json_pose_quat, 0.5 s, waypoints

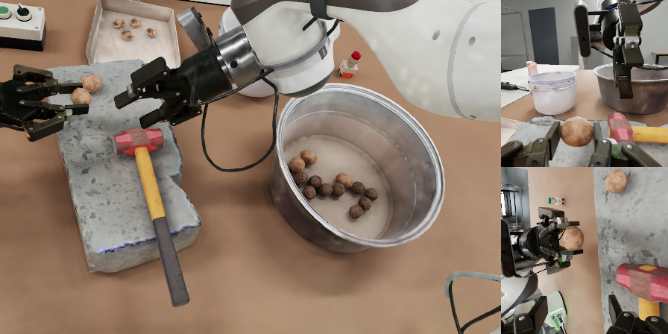R 452 -9 217, -18 81 -56, 10 -56 -83, 71. L 504 78 179, 27 -95 -12, -96 -27 -3, 40. Camera -18 11 847, 49 -28 -83, -12 -96 25
{"right": {"position": [0.452, -0.009, 0.217], "rotation": [0.463, -0.880, -0.088, 0.055], "gripper": 0.071}, "left": {"position": [0.504, 0.078, 0.179], "rotation": [0.391, 0.593, -0.459, 0.533], "gripper": 0.040}}

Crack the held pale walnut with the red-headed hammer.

{"right": {"position": [0.435, -0.026, 0.196], "rotation": [0.246, -0.963, -0.103, 0.029], "gripper": 0.070}, "left": {"position": [0.532, 0.079, 0.125], "rotation": [0.394, 0.604, -0.472, 0.506], "gripper": 0.000}}
